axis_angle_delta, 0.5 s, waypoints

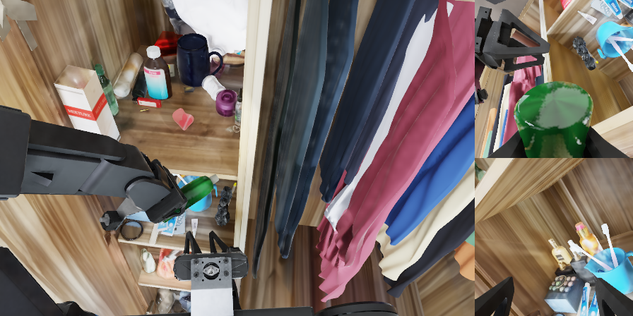R 302 33 263, 96 26 12, 29 -79 -55, 63. L 289 77 420, 26 -29 -92, 86 51 8, 36. Camera -85 -9 977, 66 -6 -75, -5 -100 3

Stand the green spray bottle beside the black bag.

right position: -1.1 -1.9 4.1; rotation: 0.76 -0.14 0.63 20.1; gripper: 6.4
left position: 0.0 0.0 0.0; gripper: 0.0
